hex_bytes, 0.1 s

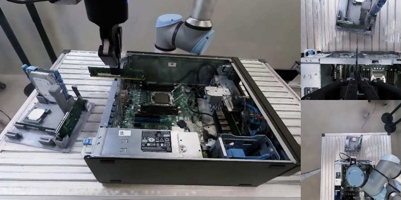R -71 226 315, 0 100 0, 2 0 100, 2. Camera 476, 4 72 69, 100 -6 0

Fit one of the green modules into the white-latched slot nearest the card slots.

7AB84581D800800800FFF
